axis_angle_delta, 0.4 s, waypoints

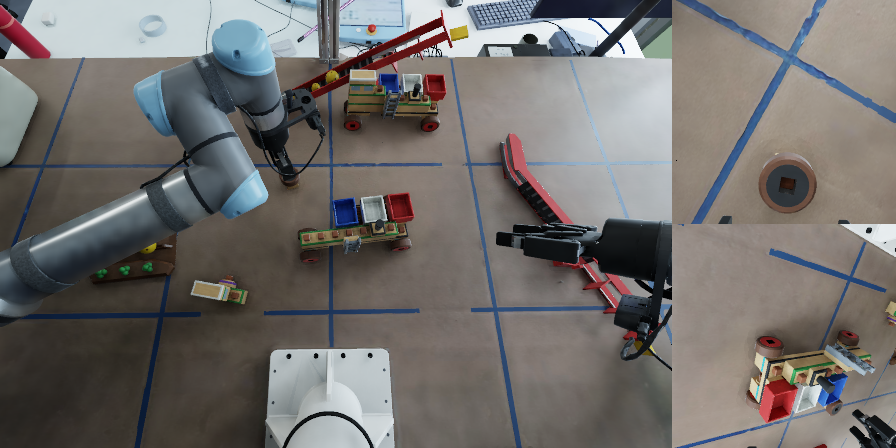R 308 -300 258, 35 63 -69, -32 77 55, 72. L 537 112 105, 0 0 -100, -90 -43 0, 72. Camera 184 -5 699, 32 -2 -95, -3 -100 1

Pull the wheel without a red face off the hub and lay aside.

right position: 0.0 0.0 0.0; gripper: 7.1
left position: 0.3 -1.2 -5.8; rotation: -0.16 -0.07 0.99 0.4; gripper: 7.2
